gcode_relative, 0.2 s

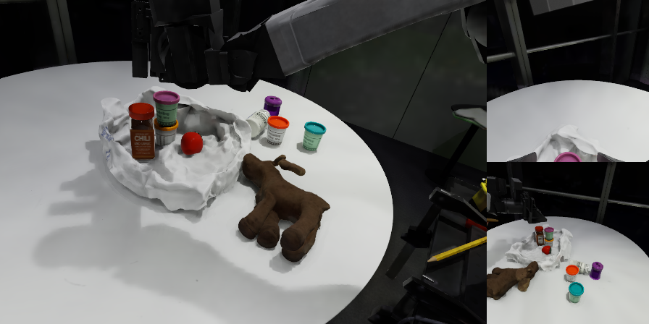R 601 139 184, 82 -56 -12, -57 -82 -5, 71. Camera 201 482 360, 45 -69 -56, -78 -61 14

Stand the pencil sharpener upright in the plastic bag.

G91 G1 X-7.2 Y-28.1 Z-2.5 A2.2 B3.1 C-0.9 S71.5
